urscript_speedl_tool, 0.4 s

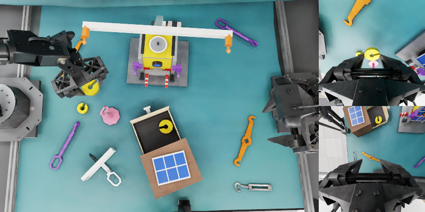R 264 564 69, -40 90 -14, -3 14 99, 63. L -211 720 203, 6 99 -10, 86 0 50, 52. Camera 778, 0 98 20, 100 0 0

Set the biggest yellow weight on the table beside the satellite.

speedl(in_tool([0.000, 0.000, 0.000, 0.00, 0.00, 0.00]), a=5) # right
rq_move(0) # right
speedl(in_tool([0.011, 0.005, 0.038, -0.01, 0.01, -0.03]), a=5) # left
rq_move(92) # left
